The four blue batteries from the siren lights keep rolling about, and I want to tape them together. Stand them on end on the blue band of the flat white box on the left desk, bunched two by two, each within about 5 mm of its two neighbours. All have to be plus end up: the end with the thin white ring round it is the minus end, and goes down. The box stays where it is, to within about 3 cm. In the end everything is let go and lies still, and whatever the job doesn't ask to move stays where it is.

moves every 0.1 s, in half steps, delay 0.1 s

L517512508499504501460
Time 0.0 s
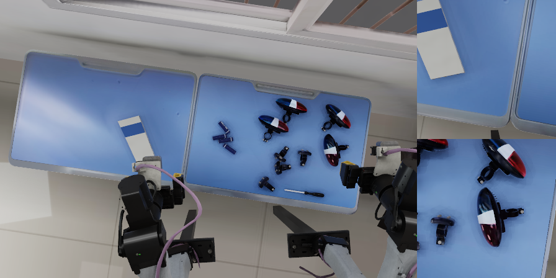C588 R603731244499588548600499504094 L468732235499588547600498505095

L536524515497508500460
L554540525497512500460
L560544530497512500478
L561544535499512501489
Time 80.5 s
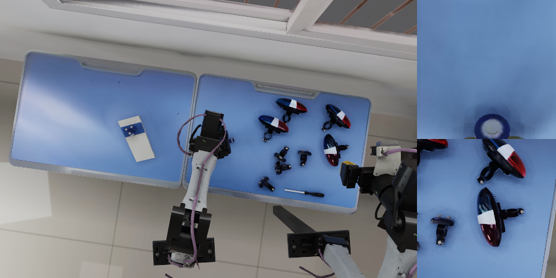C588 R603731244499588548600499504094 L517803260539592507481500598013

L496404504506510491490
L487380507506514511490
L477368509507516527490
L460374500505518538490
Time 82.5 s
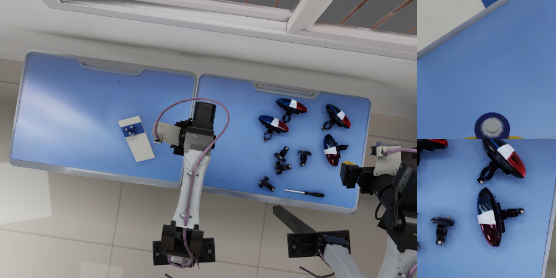C588 R603731244499588548600499504094 L472776263446583512520499598013

L424484523529508559490
L428488525529506559490
L432486526532504559490
L430486532535504559490
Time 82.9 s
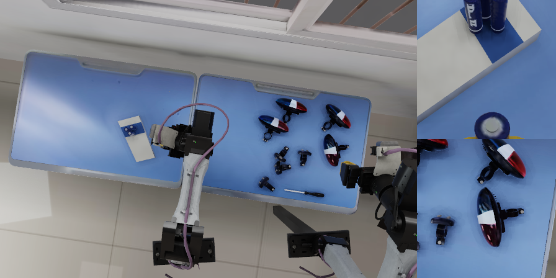C588 R603731244499588548600499504094 L463783263427566518525501597013

L428486533535504556490
L440478530530502546490
L447470535527500538490
L454468536526500531490
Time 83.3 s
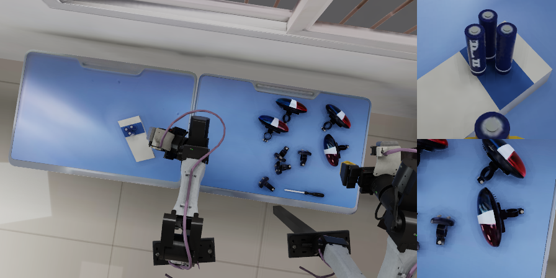C588 R603731244499588548600499504094 L456787264417550525528498596013

L456478527519498527490
L459486519514498522490
L465488516512498520490
L470486513510498518490
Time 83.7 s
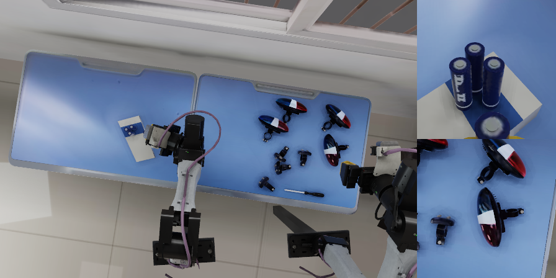C588 R603731244499588548600499504094 L451788267414541530530494595013

L476484505504498516490
L480486497497496511490
L484488490493496510490
L484488490492496509490
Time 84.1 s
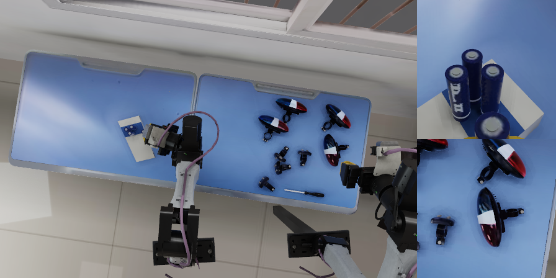C588 R603731244499588548600499504094 L450789267412537531531495595013

L484488490494496509490
L486488492496496507490
L486486492497494509490
L487486493499494507490
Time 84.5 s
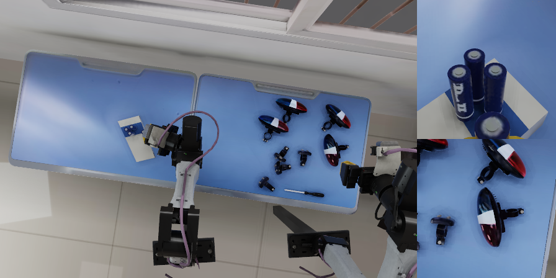C588 R603731244499588548600499504094 L449789267412537530532497595013

L486486494499494507490
L487486496499496507490
L486486497501496507490
L486486497501494507490
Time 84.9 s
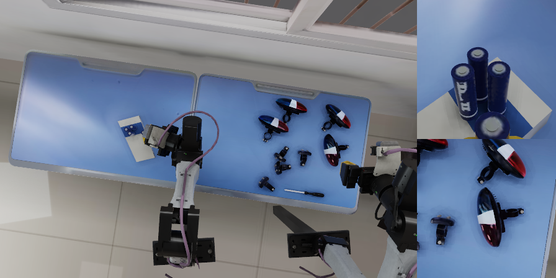C588 R603731244499588548600499504094 L449789267412538530532499595013

L486486497501494507490
L486486497501494507490
L486484497501494507490
L486484497501496507490
L486484497501496507490
L486484497503494506490
L486484497503494506490
L486484497503494506490
L486484497503494506490
L487484499503494506490
L487484499503494506490
L487482499503494506490
L487482499503496506490
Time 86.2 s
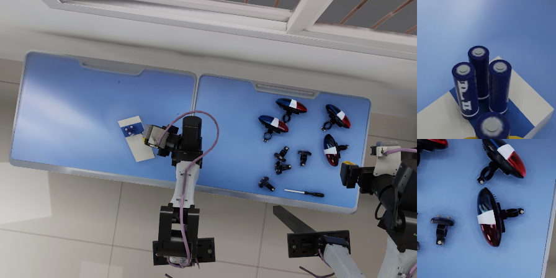C588 R603731244499588548600499504094 L449789266412538529531500595013

L487482499503496506490
L487482499504496507490
L487482499504494507490
L487482499504494507490
L473484502503494506490
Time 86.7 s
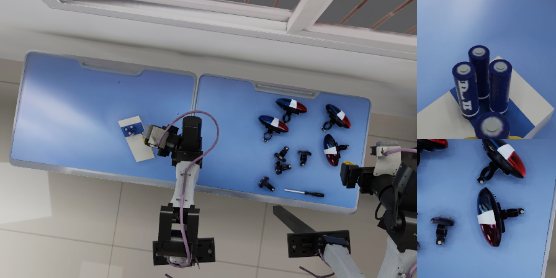C588 R603731244499588548600499504094 L449789266412538529531500595013

L462488505503496506490
L453492508503496506490
L458500509503498506490
L472500512
L483502511
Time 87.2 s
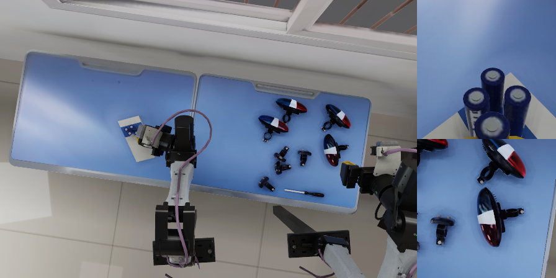C588 R603731244499588548600499504094 L443790266411536527529501596013

L490502510
L490506507
L490510504
L490510504
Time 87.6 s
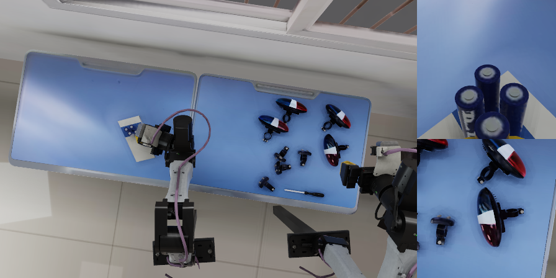C588 R603731244499588548600499504094 L443792267411536528530501595013

L490508504
L490502504
L492502503
L492502500
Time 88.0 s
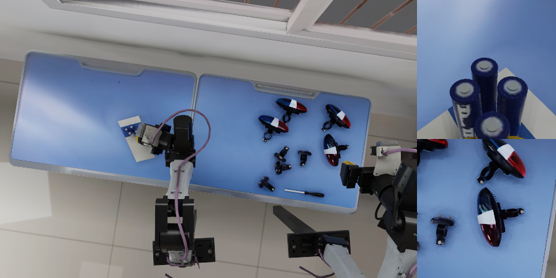C588 R603731244499588548600499504094 L443793268411535528530499595013

L492502500
L492502500
L492502500
L492502500
L492502500
L493502499
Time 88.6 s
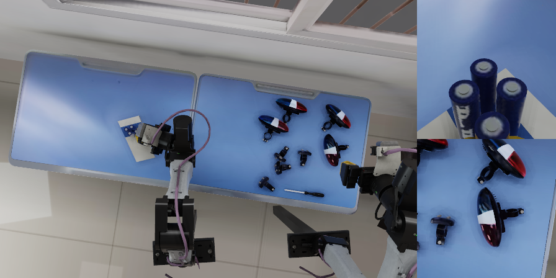C588 R603731244499588548600499504094 L443793268411535528530499595013

L494502500
L496502499
L499502499
L499502499
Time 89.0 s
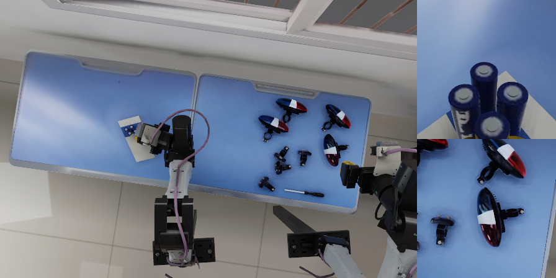C588 R603731244499588548600499504094 L442793268411534528530498595013

hold
L497502497
L497502497
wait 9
L501502499500500500514
L500500500500500500507
L500500500500500500505
L501494504
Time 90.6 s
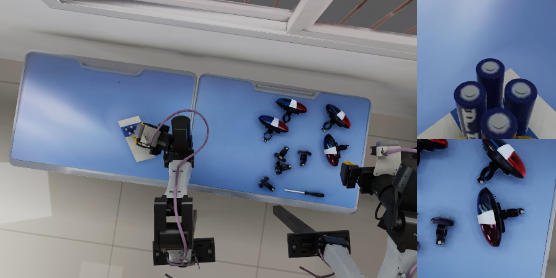C588 R603731244499588548600499504094 L441794267411535528530500596022

L513488510504502501500
L521486512504504501500
L528484511504506501500
L530482507504508501500
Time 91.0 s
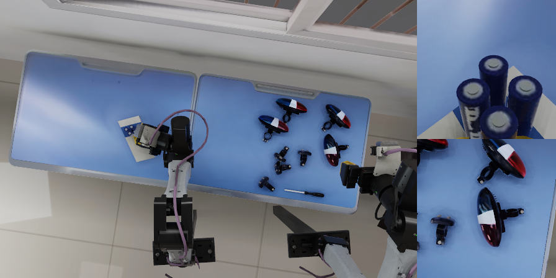C588 R603731244499588548600499504094 L442795267411536528530501595021

L534480505506508500500
L535476501507508501500
L540462500510506498500
L547450495513504498500
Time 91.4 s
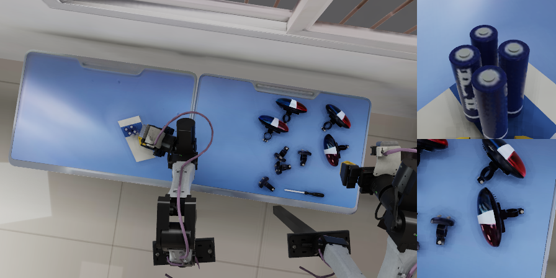C588 R603731244499588548600499504094 L446797266412537530534505594021

L547428492513496487500
L544416487507490479500
L538412490501486470500
L535416487497486466500
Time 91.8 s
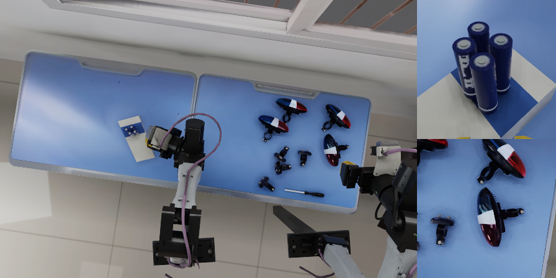C588 R603731244499588548600499504094 L453788266415543530533500594021

L525446480494490475500
L518470476494494486500
L514482480499498493500
L513476493
